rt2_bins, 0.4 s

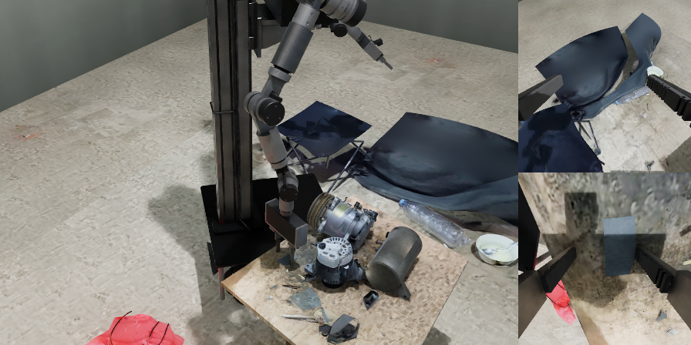R -41 -405 12, 0 0 -100, 40 -91 0, 64. L 585 399 285, 73 2 -68, 1 -100 -3, 92. Base. Camera -391 -1744 1281, 16 81 -56, 98 -19 0

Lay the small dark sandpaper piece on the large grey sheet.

0 130 127 128 128 128 128 111 128 128 128 128 128 128 0 128 128 128
